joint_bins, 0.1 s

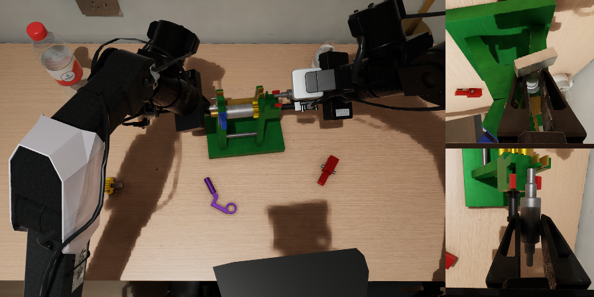R joints 24 107 -95 38 16 -69, 391 -119 169, 36 50 -79, 91 -1 41, 18. L joints -30 130 -120 49 -13 -119, 420 51 94, 20 -44 -87, 97 -1 23, 12. Camera 100 56 683, 37 -4 -93, -12 -99 0

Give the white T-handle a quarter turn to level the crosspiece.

128 128 128 128 128 128 0 128 131 122 133 127 128 0
